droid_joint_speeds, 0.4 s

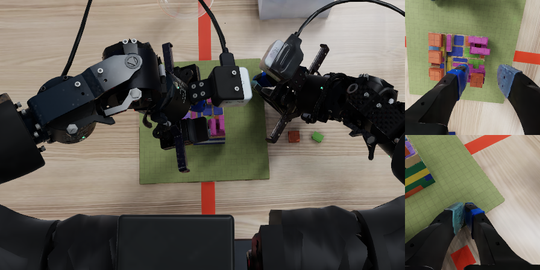R joints 28 29 -65 44 24 27 15, 317 -80 19, 42 67 -61, 85 -53 0, 0. L joints -40 -30 71 94 -42 -23 61, 233 4 96, 4 -36 -93, -99 -11 0, 31. Camera -15 -2 849, 29 1 -96, -3 -100 -1

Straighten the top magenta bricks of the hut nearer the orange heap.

[0.00, 0.00, 0.00, 0.00, 0.00, 0.00, 0.00, 1.00, 0.01, 0.02, 0.00, -0.02, 0.01, -0.01, 0.00, 0.66]
